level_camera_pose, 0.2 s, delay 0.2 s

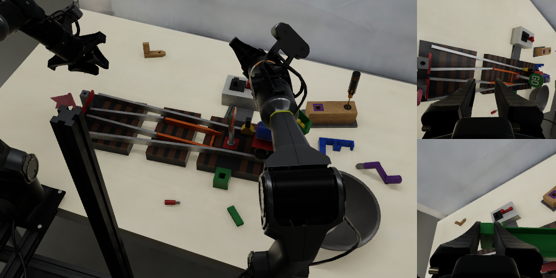R 106 675 745, 2 53 85, 71 59 -39, 18. L -255 753 823, 56 81 19, 83 -56 -6, 28. Camera 960, 0 78 63, 100 0 0
R527669436502553585571559461018 L436688456556581519583444494028

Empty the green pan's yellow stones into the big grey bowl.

R539675435512564576555560442000
